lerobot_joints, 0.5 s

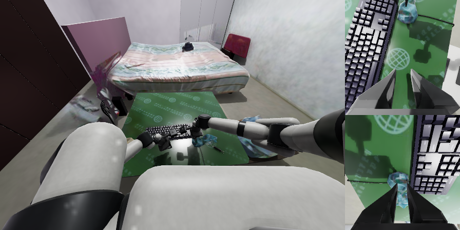R joints -36 28 -66 -88 -28 42 -62, 473 -87 66, -1 1 -100, 99 13 -1, 21. L joints 3 49 -32 -123 -6 40 -40, 406 86 67, 18 -50 -85, -94 -35 0, 34. Torso joints 398. Base. Camera 63 57 695, 71 1 -71, 1 -100 -1
{"right_j1.pos": -36.2, "right_j2.pos": 27.9, "right_j3.pos": -66.0, "right_j4.pos": -88.2, "right_j5.pos": -27.6, "right_j6.pos": 41.9, "right_j7.pos": -62.0, "right_grip.pos": 24, "left_j1.pos": 3.4, "left_j2.pos": 49.5, "left_j3.pos": -32.4, "left_j4.pos": -123.4, "left_j5.pos": -6.2, "left_j6.pos": 40.3, "left_j7.pos": -40.1, "left_grip.pos": 38, "t1.pos": 397.8, "forward.pos": 0.0, "left.pos": 0.0, "turn_left.pos": 0.0}

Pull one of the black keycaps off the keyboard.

{"right_j1.pos": -36.2, "right_j2.pos": 27.9, "right_j3.pos": -66.0, "right_j4.pos": -88.2, "right_j5.pos": -27.6, "right_j6.pos": 41.9, "right_j7.pos": -62.0, "right_grip.pos": 24, "left_j1.pos": 3.4, "left_j2.pos": 49.5, "left_j3.pos": -32.4, "left_j4.pos": -123.4, "left_j5.pos": -6.2, "left_j6.pos": 40.3, "left_j7.pos": -40.1, "left_grip.pos": 38, "t1.pos": 397.8, "forward.pos": 23.0, "left.pos": 8.2, "turn_left.pos": -0.2}
